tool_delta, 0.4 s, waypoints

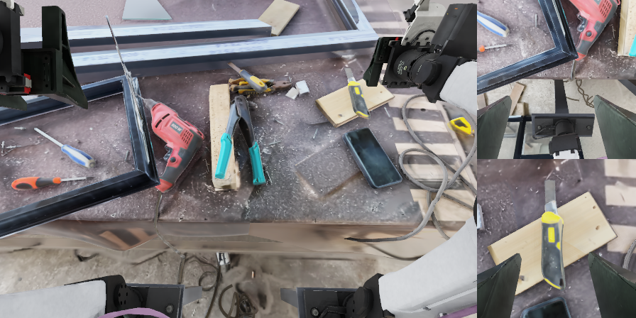R 349 427 454, 2 53 85, 100 -1 -1, 70. L -270 254 228, 2 89 46, 100 -2 0, 87. Camera 570, -1 89 46, 100 1 0

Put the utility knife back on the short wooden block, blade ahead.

R494497493501499500501 L500500500
